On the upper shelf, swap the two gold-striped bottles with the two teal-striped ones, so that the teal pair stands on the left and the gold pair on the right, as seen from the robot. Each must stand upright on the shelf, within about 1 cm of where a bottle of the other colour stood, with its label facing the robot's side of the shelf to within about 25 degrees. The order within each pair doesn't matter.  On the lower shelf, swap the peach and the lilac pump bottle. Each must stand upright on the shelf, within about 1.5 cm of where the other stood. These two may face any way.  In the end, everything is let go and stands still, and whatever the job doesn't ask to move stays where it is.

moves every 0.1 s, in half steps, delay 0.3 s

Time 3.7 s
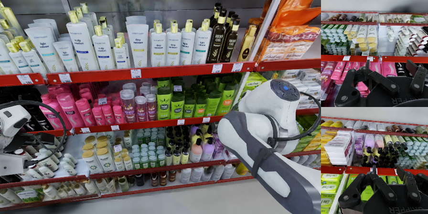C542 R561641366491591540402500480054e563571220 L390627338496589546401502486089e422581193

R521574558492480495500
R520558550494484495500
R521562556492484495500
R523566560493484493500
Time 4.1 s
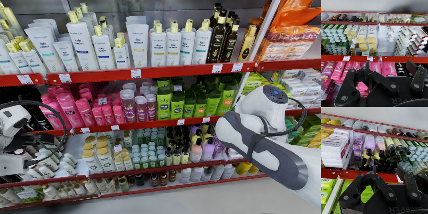C542 R563653372489593536404499472054e566563233 L390627338496589546401502486089e422581193

R524574564492482495500
R519562556494484495500
R519566558494484497500
R519568560494484497500
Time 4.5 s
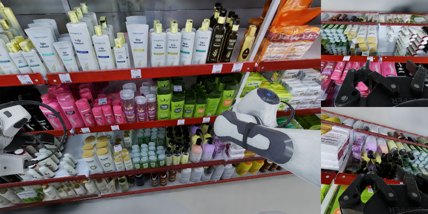C542 R565661377488594532406500465054e568558245 L390627338496589546401502486089e422581193

R519572562494484497500
R519562556494486495500
R519556554496488496500
R518548550496488496500
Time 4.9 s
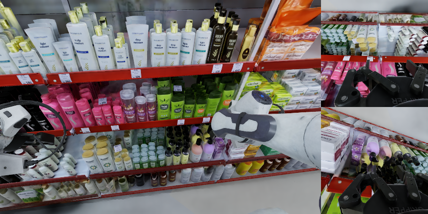C542 R567672382486595528409500458054e569555261 L390627338496589546401502486089e422581193

R516542546498490496500
R515536539498492496500
R513530535498494496500
R511526531500494498500
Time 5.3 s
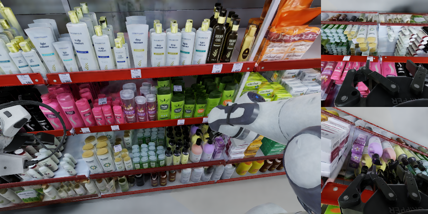C542 R569680388486596524412499453054e566554275 L390627338496589546401502486089e422581193

R510516527
R510514523500496498500
R510514523
R508514523500496498500
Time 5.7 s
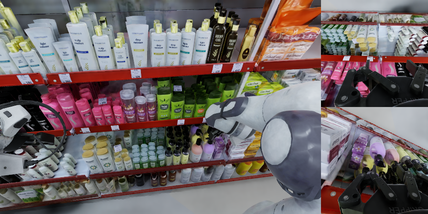C542 R570685391486596522413499450054e562554283 L390627338496589546401502486089e422581193

R508516523
R506514519
R507510517
R505504514
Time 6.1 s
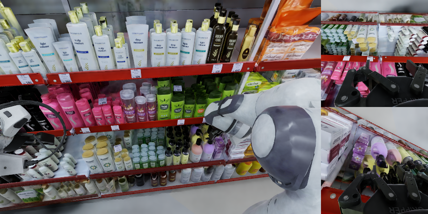C542 R571687392486597522414499449054e560555287 L390627338496589546401502486089e422581193

R505502512
R503500512
R503500512
R503500510
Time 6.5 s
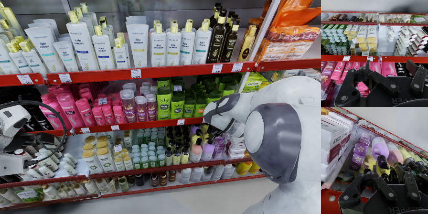C542 R571688393487597521414500448054e559555289 L390627338496589546401502486089e422581193

R501502506
hold
hold
hold
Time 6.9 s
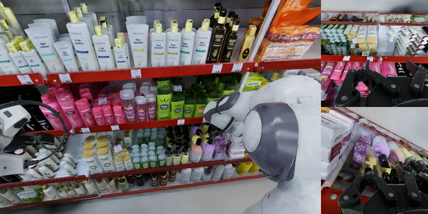C542 R571688394486597522415500448054e558555290 L390627338496589546401502486089e422581193

hold
hold
hold
R498510502
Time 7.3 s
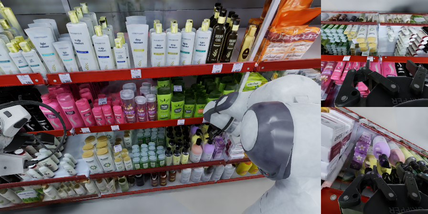C542 R571688394487597522415500448054e557556291 L390627338496589546401502486089e422581193

R495524506
R493552511 L510504503
R492578517 L518508506500502500500
R494576518499498494500 L522508506
R498572518497498492500 L547516516502506500500
R501558516497498494500 L570522524504508498500
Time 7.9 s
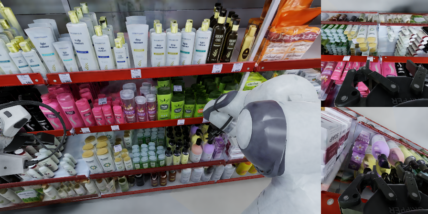C542 R570692395483596523415498448054e554557295 L390627338496589546401502486089e422581193

R503540512 L572522527504508498500
R505522509 L582526529504510496500
R507508507 L586528532504510496500
R506500505 L593532534504510496500
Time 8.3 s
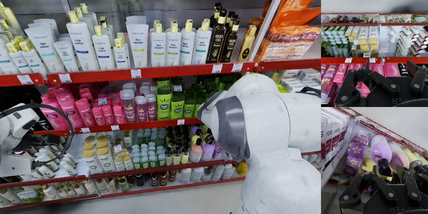C542 R568701397486597522415499447054e548560303 L395630339495589546401501488089e421581193

R502498502 L576526529504508496500
L578528529502508496500
L582528531503510494500
L591532534505510494500
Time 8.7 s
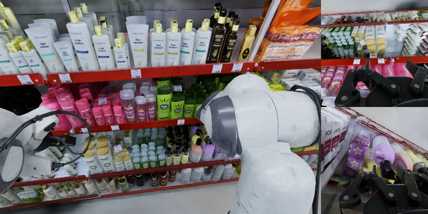C542 R569703398487597521415500447054e547562306 L406634342497588547400501493089e418580193

L576526529502508496500
L578528529502508496500
R500496500 L582528529502510496500
R498496500 L591532534503510494500
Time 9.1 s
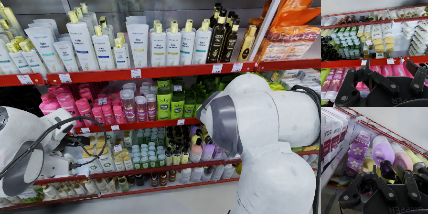C542 R569703398486597521415500447054e547562307 L417638346500587549400501497089e416577196

R498496500 L576528527503508494500
R498496500500500500460 L580530527500508496500
R498496498500500500460 L582532529500510496500
R498496498500500500460 L593532532502510496500
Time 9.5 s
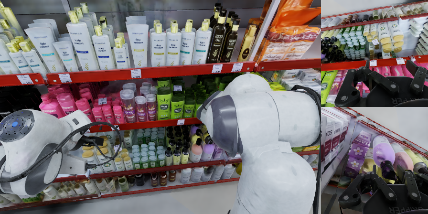C542 R569703398486597521415500447054e547562307 L427642349502587550400501502089e414572201

R498496498500500500464 L578526527501508494500
R498496498500500500470 L582526529501508494500
R498496498500500500470 L586526532501510494500
R498496498500500500470 L597526537501510494500
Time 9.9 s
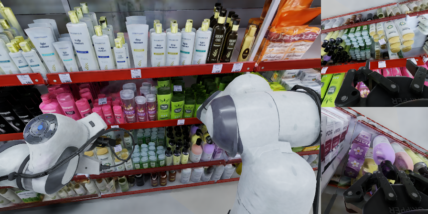C542 R569703398486597522415500447030e547562307 L437647352504586550400500506089e414567207

R498496498 L582520531501508494500
R498486498 L585524534499508494500
R498478498 L589524536501508494500
R500468498 L599528539501510494500
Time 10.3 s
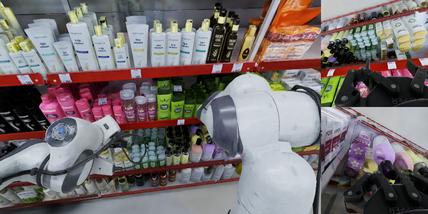C542 R569703398486597522415500447030e547562307 L448651355506586551401500511089e415563215

R500468498 L582522531500508496500
R500458496 L583526534498508496500
R500452496 L583526538500508496500
R499444494 L588526544502510498500
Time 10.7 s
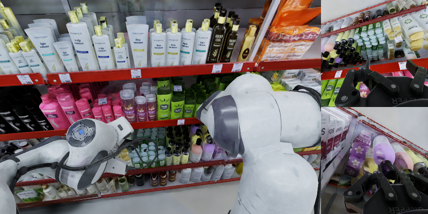C542 R570702398487597521416501446030e548561305 L460656359509585551401501516089e418558226

R497452494499504506490 L569522540502508498500
R493464487499504506490 L572524543502508498466
R494476481499502506490 L576526543502508498466
R496484476 L586528546502510498466
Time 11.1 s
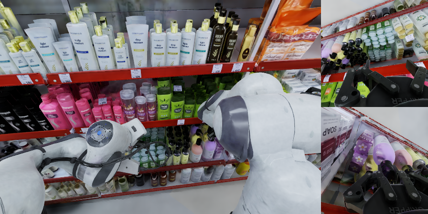C542 R571697399489597522416502446030e550559302 L470659361512585551402502520089e422556234

R496488480 L571522538502508498482
R499488464 L575524541502508498500
R500488450 L578526543502510498500
R500486434 L588528544502510498500
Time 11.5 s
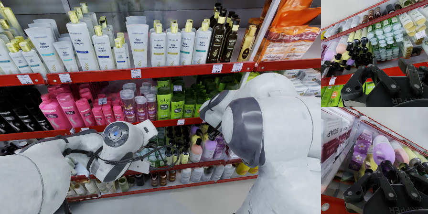C542 R570694397487597522416501446030e553558298 L481664364514585551403502524056e427555244

R499484444 L575520539500508496500
R500482436502504504490 L571518536501508494500
R500482456504504504490 L557506533501508492500
R509482445504504504490 L558506525499508492500
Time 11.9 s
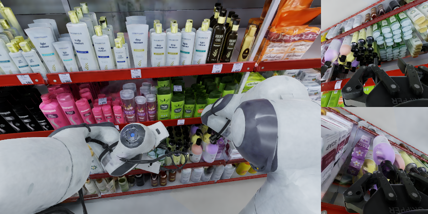C542 R571695390488597520416501446030e556556293 L491669368514584552404499528054e431555255

R510482461 L554502529501508492500
R515484445 L567508534501508494500
R512484457 L561504536499506492500
R528482454504504502490 L577518537497508494500
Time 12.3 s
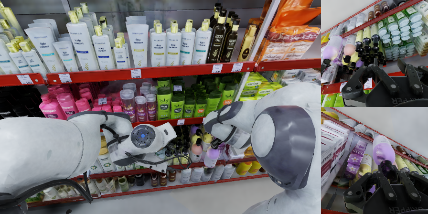C542 R571694382487597520416500446030e561555285 L498672370516584552405499531054e430556266

R544482454504504502490 L583534534496510496500
R561480451504504502490 L593538534498510498500
R552482462504504502490 L580532529498508498500
R560482475 L581530533500508498500
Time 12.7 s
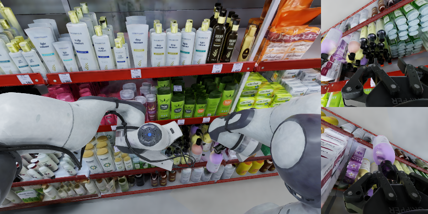C542 R574694375486597520416500445030e565554278 L506673374520583553406500535054e420558282

R570484486 L583530540502508498500
R585486494 L590532544504510498500
R572486498 L577526537504508498500
R576484505 L581530535504508498500
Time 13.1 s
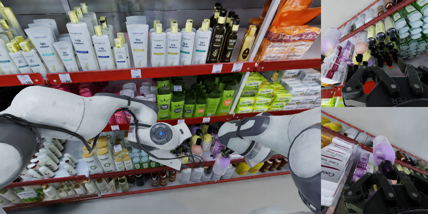C542 R582693370487597522415500448030e568554272 L517678376523583550408501539054e418565296

R577486511 L583532538504508498500
R583488513 L587530542504508498500
R573492515 L577526537504506500500
R561496516 L571526536504508500500
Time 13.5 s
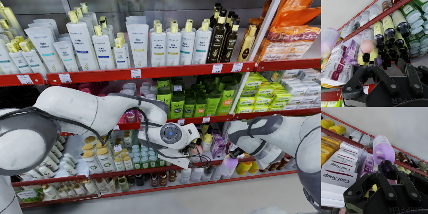C542 R592692368486596523415501447030e570555271 L527682379525583550410502543054e422572306

R547500516494500497490 L563522534506508501500
R537502515494500497490 L555518533506508501500
R533502515494500497490 L547516530506508503500
R531500515 L542512528506508503500
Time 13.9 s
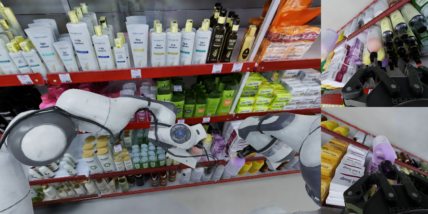C542 R600691368485596524415500447030e571555271 L537686382527583549411503545054e426579312

R531500515 L536508525506506503500
R527498512 L528506523506506503500
R525498512 L526504522506506503500
R523498512 L526504520506506503500
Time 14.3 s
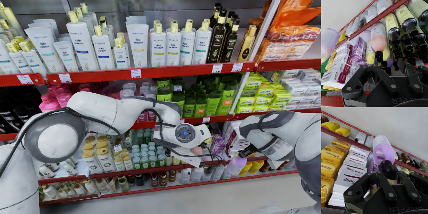C542 R602691368486596524415500447030e571555273 L543688384529583549412503547054e429583316

R521500512 L526506520506506503500
R521500512 L528506521506504503500
R521500512 L522506518506504503500
R519500512 L518502518506504503500
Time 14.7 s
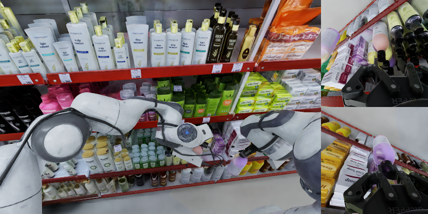C542 R603691368486596524415500447030e571555274 L545689385530582548413503548054e431586317

R515500509 L515500515506504503500
R508502505 L511498515506504505500
L509498515506504505500
R498500496 L509498515506504505500
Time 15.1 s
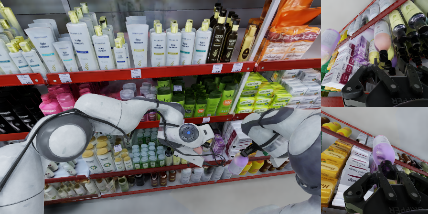C542 R606690370486596522415500447030e570555276 L547690386530582548413503549054e432587318

R496498496 L509500511506502503500
R496496498 L507502509
R496496498 L506502505
R496496498
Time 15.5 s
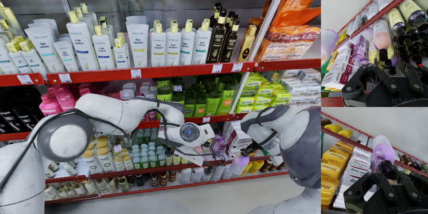C542 R606691370487597521415500447030e569555279 L547690387530582549413501550054e432588318

R496496498
R494496497
R494496497
R494496497
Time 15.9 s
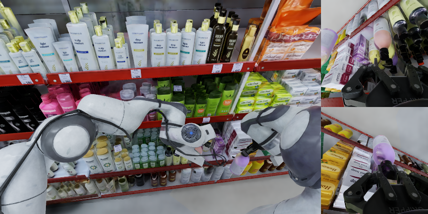C542 R606691370487597521415500447030e569555279 L549690388529581550414500550054e433588318

R494496497
R494496497
R496498498
hold
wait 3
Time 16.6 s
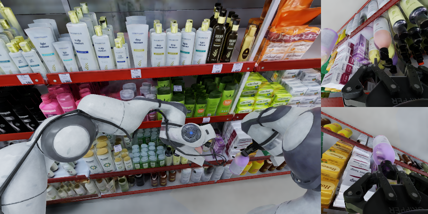C542 R606691370486597522415500447030e569555278 L549690388529581550414500550054e433589318

hold
hold
hold
hold
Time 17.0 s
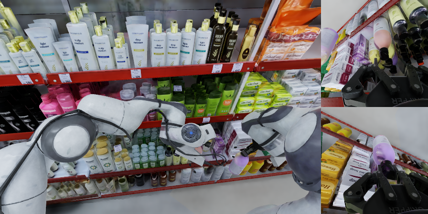C542 R605691370486596522415499447030e570555277 L549690388529581550413500550054e433589319

L500504502
L503508506
L512526521
L521544534
L532564543
L542578546
L539566534
L536554527
L530540523
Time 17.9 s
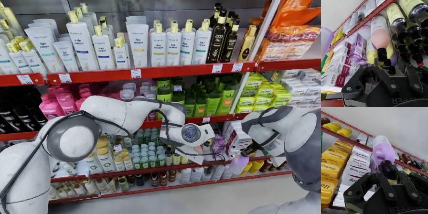C542 R605691370486596522415499447030e570555277 L549694392528581551413499549054e435592320

L522522518
L519512514
L517508510
L515506507
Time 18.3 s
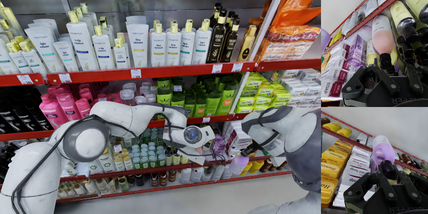C542 R605691370486596522415500447030e570555277 L552702395528582550413500548054e438599323

L514508505
L512510505
L512510503498504500460
L510508503498504500460
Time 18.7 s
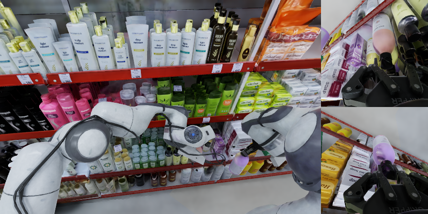C542 R605691370486596522415500447030e570555277 L552702396528581551412500548054e439600323

L506504501498502498460
L504500500498502498461
L500480498498500498469
L500460500498500498469
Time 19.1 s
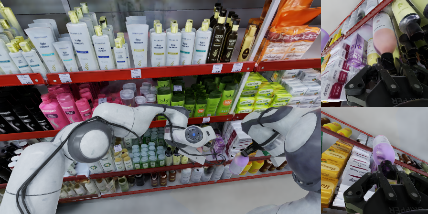C542 R606691370486596522415500447030e570555277 L554703397529581551413500550035e440601324

L500440500498500498469
L500420500
L498424500
L492434497
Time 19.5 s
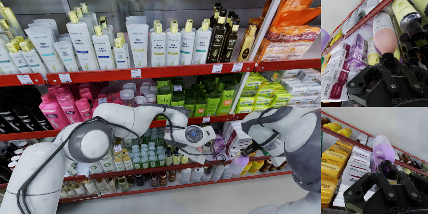C542 R606691370486597522415500447030e570555277 L554702397529582550414500551031e440601324

L488448495
L487460493
L487466491
L487466491
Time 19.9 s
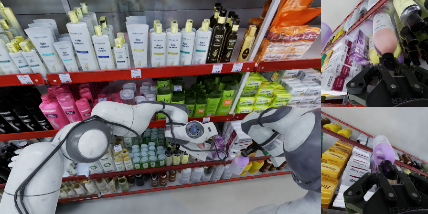C542 R606691370486597522415500447030e570555277 L555697398530581550414501551031e440600323

L487470491
L485476491
L487488491
L491498493
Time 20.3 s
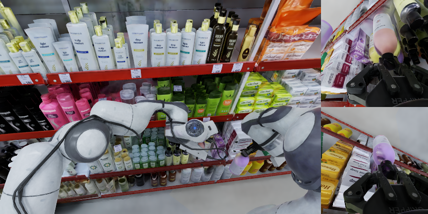C542 R606691370486597522415500447030e570555277 L555695398531581550414502551031e439599323

L496504496
L500506500
L504506502
L504504504
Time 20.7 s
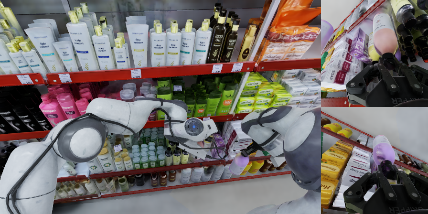C542 R606691370486597522415500447030e570555277 L553692397530581550414501551031e438596322

L506502505
L506502505
L506502505
L506502505
L506502505
L506502505
L506502505
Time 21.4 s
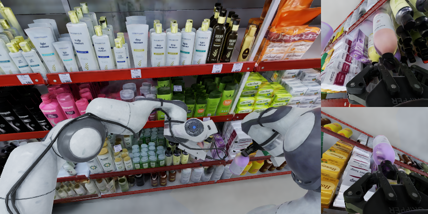C542 R606691370486597522415500447030e570555277 L553692396530582550414500551031e438595321

L506502505
L506502505
L506500503
L506500503
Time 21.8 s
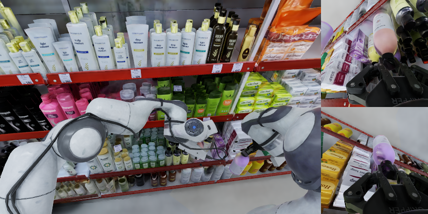C542 R606691370486597522415500447030e570555277 L553693396530582550414501550031e438595322

L504498500
L504498498
hold
hold
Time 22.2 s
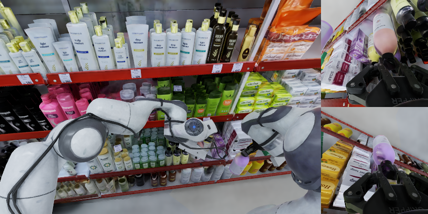C542 R606691370486597522415500447030e570555277 L553693397530582550413501550031e438596322

hold
hold
hold
L502500500
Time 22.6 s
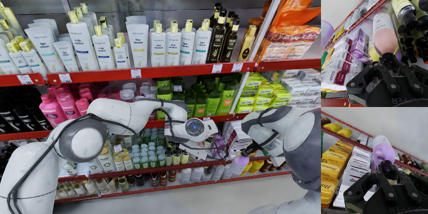C542 R606691370486597522415500447030e570555277 L554693397530581550414501550031e439596322

L508500497
L533500495504500502490
L557500493506500503490
L580502499508500503490
L596504505510500503490
L578508509508498503490
L561510516506498501490
L546508522
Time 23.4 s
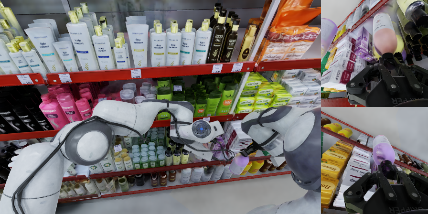C542 R606691370486597522415500447030e570555277 L561692395529581551414499551031e443598321

L524506524
L510504523
L503504516
L499504512
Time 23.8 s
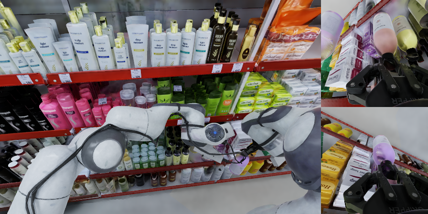C542 R606691370486597522415500447030e570555277 L571692395529579554413498550031e451604320

L499502506
L500502504
hold
hold
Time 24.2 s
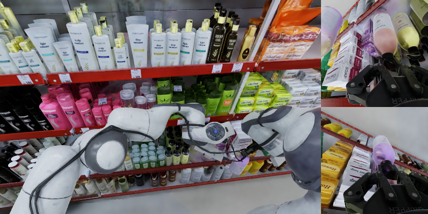C542 R606691370486597522415500447030e570555277 L572693397529579554413498550031e452606320

L502510500
L500520500
L500530500
L500536500
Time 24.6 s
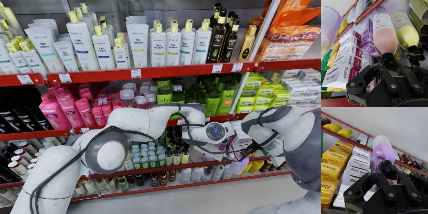C542 R606691370486597522415500447030e570555277 L572693398529579554414497550031e452606320

L502534500
L504528500
L506522501
L506514501
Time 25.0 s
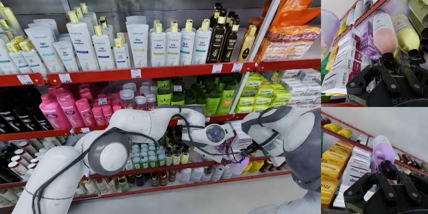C542 R606691370486597522415500447030e570555277 L572697397527580554414496550031e453607320

L506512501
L506512501
L506514499503500494490
L508510499503500494490
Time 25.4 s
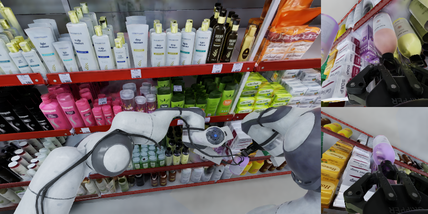C542 R606691370486597522415500447030e570555277 L571701397526580553413495550031e455610320

L508506499503500494490
L506504499503500494490
L506504501503500494490
L504504500503500494490
